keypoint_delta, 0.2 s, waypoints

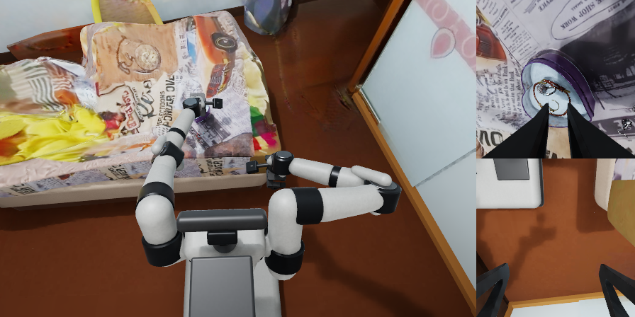R 142 1053 454, 0 100 -4, -1 4 100, 89. L -172 1103 818, 1 92 38, 4 38 -92, 18. Camera 1171, 0 89 46, 100 0 0

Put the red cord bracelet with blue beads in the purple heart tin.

R500500500500500496500500504 L495481488500505478491508488
